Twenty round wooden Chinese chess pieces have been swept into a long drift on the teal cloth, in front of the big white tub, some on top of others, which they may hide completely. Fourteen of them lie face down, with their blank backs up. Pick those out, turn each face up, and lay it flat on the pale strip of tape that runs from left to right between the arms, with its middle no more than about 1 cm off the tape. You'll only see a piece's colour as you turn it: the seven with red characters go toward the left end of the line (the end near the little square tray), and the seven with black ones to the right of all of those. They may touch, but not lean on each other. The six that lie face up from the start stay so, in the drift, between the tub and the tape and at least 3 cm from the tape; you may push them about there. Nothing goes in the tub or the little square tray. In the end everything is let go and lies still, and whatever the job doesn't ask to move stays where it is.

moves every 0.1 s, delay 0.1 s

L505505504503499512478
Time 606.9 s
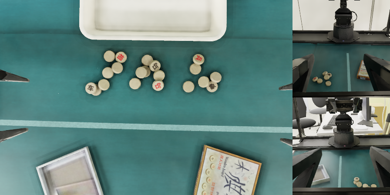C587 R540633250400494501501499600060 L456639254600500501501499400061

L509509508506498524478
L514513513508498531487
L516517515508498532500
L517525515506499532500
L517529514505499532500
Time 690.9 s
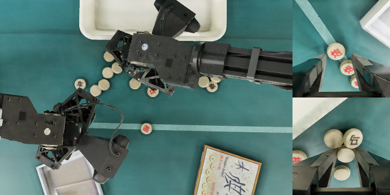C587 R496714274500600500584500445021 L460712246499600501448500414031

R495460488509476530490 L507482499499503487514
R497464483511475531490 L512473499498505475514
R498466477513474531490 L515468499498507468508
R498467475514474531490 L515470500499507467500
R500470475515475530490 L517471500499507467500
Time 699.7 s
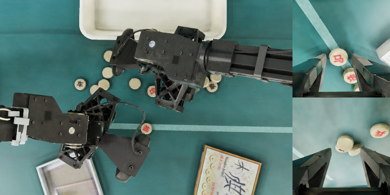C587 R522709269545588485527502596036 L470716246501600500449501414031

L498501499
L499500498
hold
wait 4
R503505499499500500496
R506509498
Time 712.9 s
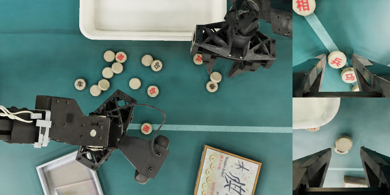C587 R533710273484591461598510484035 L478716245500600501449501414031

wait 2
R499504498
R498508497499500501500
R497509496498500501500
R498510496
R499508495
R499508496
R499508494
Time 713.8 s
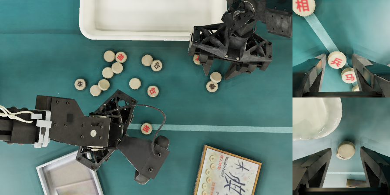C587 R531713272483590459598511482035 L478716245500600501449501414031

R500508493
R501505493
R503504494
R503503495
R503503495
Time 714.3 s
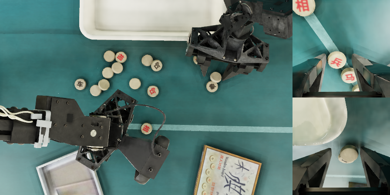C587 R531715272482590460598511483035 L478716245500600501449501414031

R503503494
R503503494
R503502495
R502502497
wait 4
R501493503
R503487506
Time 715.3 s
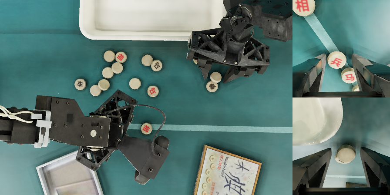C587 R531715270484590459598510484035 L478716245500600501449501414031

R503483509
R501479512
R498483511
R496488509
R496492507
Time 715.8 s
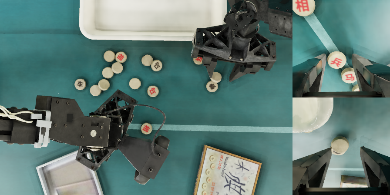C587 R534712271486589458599509485035 L478716245500600501449501414031

R495493507
R495492508
R495493507
R496495506
R498497503
R499498502
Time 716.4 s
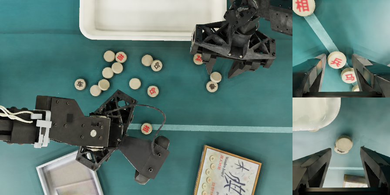C587 R533710273484590459598510484035 L478716245500600501449501414031

R499499501
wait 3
R499504498
R498508496
R499511495
R500513493
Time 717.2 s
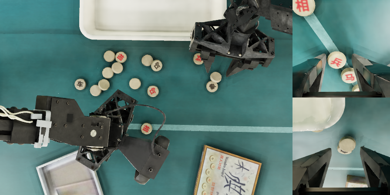C587 R531710274482590460598512483035 L478716245500600501449501414031

R501513492
R502514490498498498500
R503514490498498498500
R503514491
R504511491
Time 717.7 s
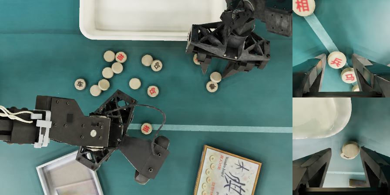C587 R530713273482590460598512483035 L478716245500600501449501414031

R505510492
R505508493
R506508492
R506508493
R505508493
R504506494
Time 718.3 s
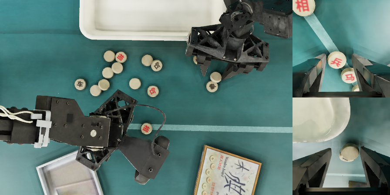C587 R531715271483590459598511483035 L478716245500600501449501414031

R503503497
hold
hold
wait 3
R501494503
R501487506
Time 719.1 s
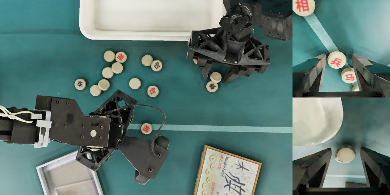C587 R532715271484590458598510484035 L478716245500600501449501414031

R503483509
R501479512
R498483511
R496488508
R495491506502501502500
